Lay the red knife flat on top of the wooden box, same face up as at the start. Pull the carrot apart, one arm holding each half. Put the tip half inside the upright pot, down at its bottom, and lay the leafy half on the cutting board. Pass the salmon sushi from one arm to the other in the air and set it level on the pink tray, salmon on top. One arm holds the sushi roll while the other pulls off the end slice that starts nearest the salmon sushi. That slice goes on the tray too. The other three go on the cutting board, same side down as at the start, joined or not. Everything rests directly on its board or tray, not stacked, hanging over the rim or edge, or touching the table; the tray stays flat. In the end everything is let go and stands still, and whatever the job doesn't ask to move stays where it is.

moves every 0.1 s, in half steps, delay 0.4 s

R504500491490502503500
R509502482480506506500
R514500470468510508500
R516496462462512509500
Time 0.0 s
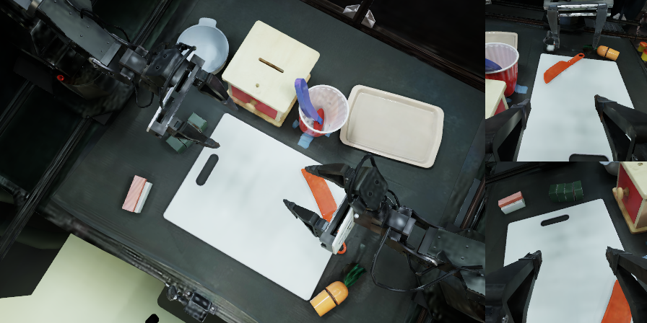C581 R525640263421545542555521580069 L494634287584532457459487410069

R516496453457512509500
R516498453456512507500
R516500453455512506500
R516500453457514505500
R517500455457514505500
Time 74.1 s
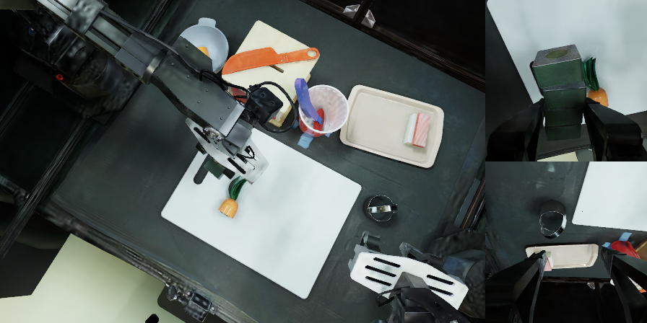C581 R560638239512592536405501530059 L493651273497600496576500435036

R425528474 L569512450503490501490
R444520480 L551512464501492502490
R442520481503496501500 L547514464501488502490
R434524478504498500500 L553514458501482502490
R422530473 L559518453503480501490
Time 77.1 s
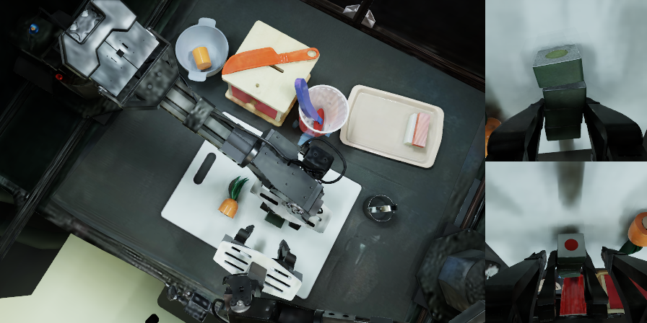C581 R514660239520590539411500545059 L520670251498600494587499451036

R505498504 L497514504
R504498503 L499512503
R503496505 L499510503
R505496504 L499510503
R503496505 L501510502
R504496503 L499510503
R505496504 L499510503
R503496505 L499510503
R503496505 L499510503
R505496504 L499510503
R502496504 L499508503
R504496503 L501504502
R503496501
R501496502
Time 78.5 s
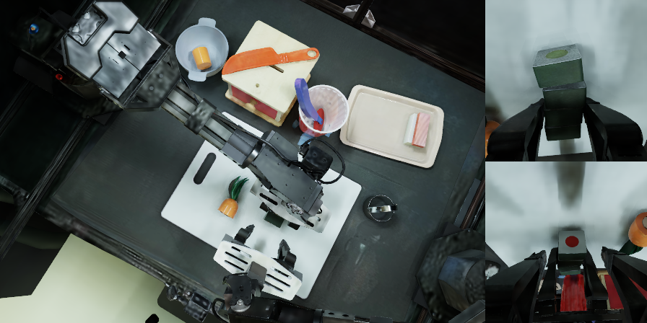C581 R514660240520590539411501545059 L520672251498600495587500451036

R501496502
R501496502
R506508515501504502500
R511520528
R509516525
R508520523500504500500
R508524516
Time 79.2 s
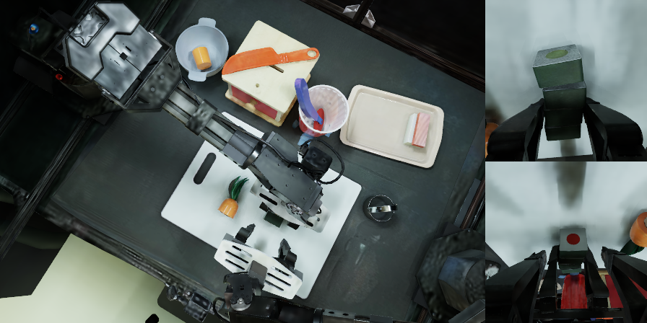C581 R514661240521589540411501545059 L520673251497600495587500451036

R508528516
R507526514
R508522511
R506516508500502500500
R506514506
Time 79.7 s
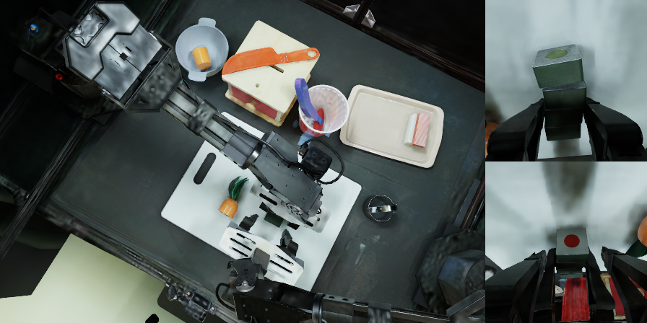C581 R516665245521590539412500547059 L520673251497600495587500451036

R506516506
R506518508
R506516506
R505510504500500500460
R503504501500500500460
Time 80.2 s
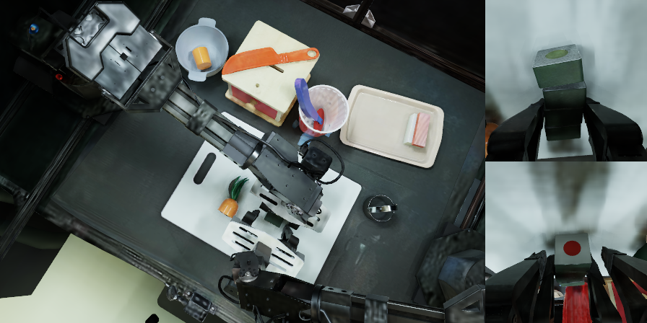C581 R517669247521590539412500548059 L520673251497600495587500451036

R502502499500500500460
R503502501500500500465
R502502499500500500465
R503502501500500500465
hold
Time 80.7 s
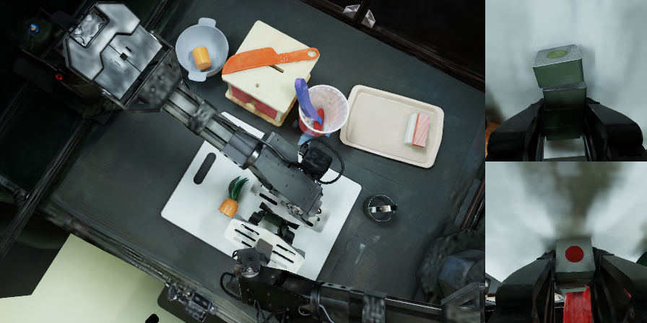C581 R517670248521590539412500548037 L520673252497600496587500451036

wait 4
R497500495
R494498489
R487498475
R480494463
R470484452
R465474439
R466450436 L505500509
R467426434499494503490 L508504519
R471434445500492504490 L505508522
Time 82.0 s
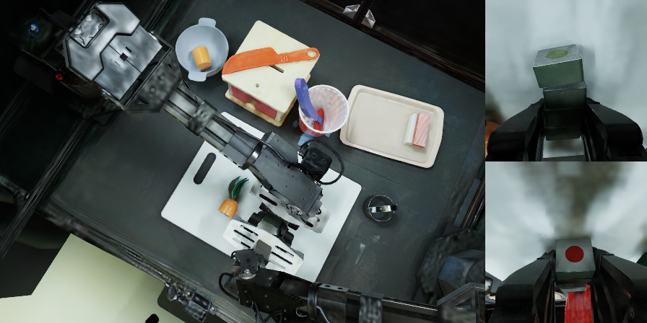C581 R517670246523589539413500550037 L519672250497600495587500450036

R499440455500496504490 L495508507
R521444459 L489508497
R545448453 L486508494502502504523
R560460448 L486508494502502504523
R543474461 L486506494502502504520
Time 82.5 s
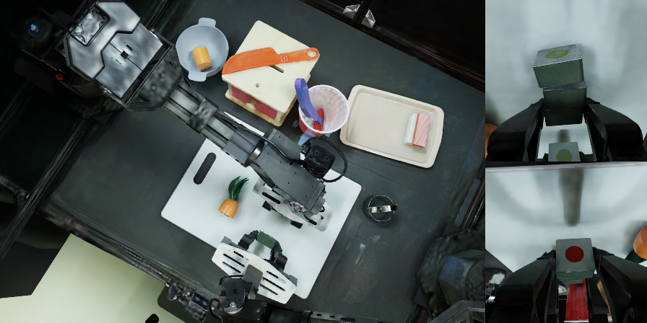C581 R513663237523589540413501549037 L522672252499600495588499452036

R547478464 L487506493
R556478461 L487506493
R543480466 L487506493
R546480462 L487492493
R557480463 L487480493
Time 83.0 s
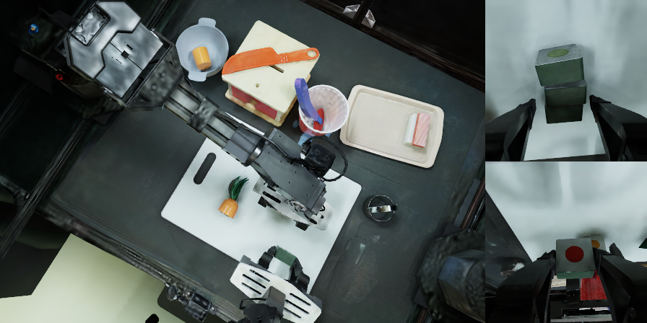C581 R524656230523589540413500549037 L522672252498600495588499452058

R568478466 L490452494
R567480473498494501490 L494424494
R544486486 L498432492
R539490502498494501490 L492424498
R548490513500494500490 L484416499
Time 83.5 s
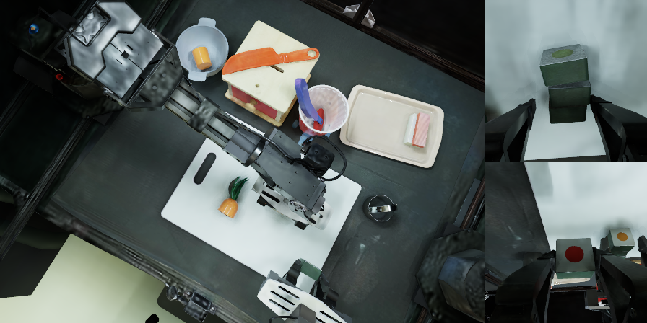C581 R536653224522589540413500549037 L521671253496600497588502452058

R536492513500494500490 L486426499
R534494525500492500490 L473428505
R535496540500492500490 L457430514
R534494543500492500490 L453434514
R532496551502492499490 L444444518500502500508
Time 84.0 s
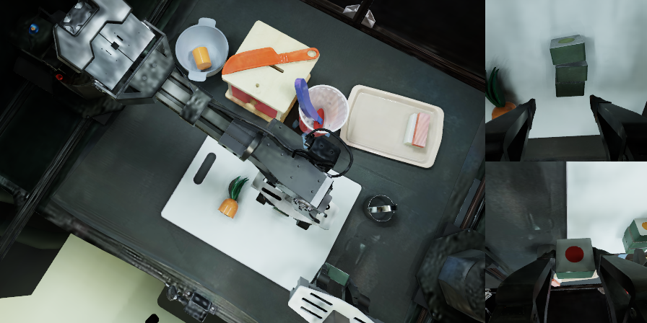C581 R546651224520589540411499546037 L519658254496600497587502452058

R531498558501490497490 L432450520500502500508
R532498565501490497490 L425450524500502500505
R531500572501490497490 L428464518
R529500575502490499490 L433480515
R529500580502488499490 L438492515
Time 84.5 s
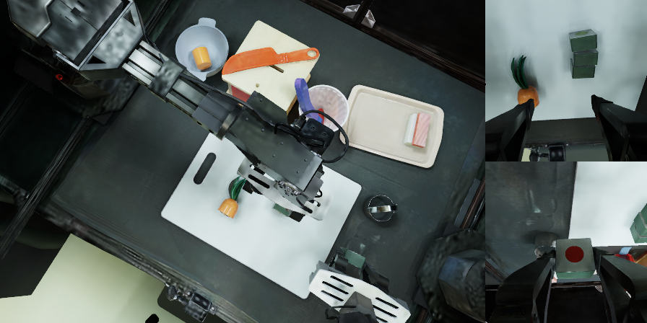C581 R553650234517589541409499541037 L512646259497600496588501452065

R521502557499492498490 L452494507
R521502557499492498490 L469496501
R522504563501490497490 L479500495
R527504576501490497490 L485500492
R520504555501494497490 L485500492
